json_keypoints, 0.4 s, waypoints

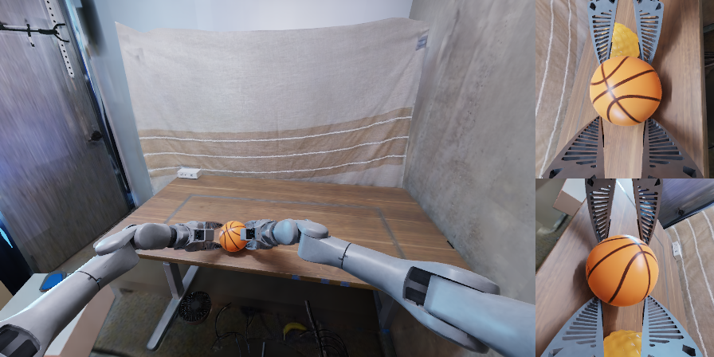R 728 104 56, 65 48 -59, 67 2 75, 70. L 724 214 58, 68 -44 -59, -67 -3 -74, 70. Base. Camera 46 26 648, 90 -1 -44, -1 -100 -1
{"right": {"points": [650.0, 45.9, 126.6, 697.4, 102.8, 21.9, 757.7, 104.7, 89.3]}, "left": {"points": [643.0, 266.1, 129.1, 694.4, 212.5, 24.7, 754.2, 214.7, 91.5]}, "base": [0.0, 0.0, 0.000]}

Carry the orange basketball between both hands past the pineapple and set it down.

{"right": {"points": [650.0, 40.4, 165.8, 697.4, 97.7, 61.4, 757.1, 100.0, 128.4]}, "left": {"points": [643.4, 255.1, 166.0, 694.4, 201.9, 61.3, 754.5, 203.8, 128.0]}, "base": [-0.2, 0.1, 0.000]}
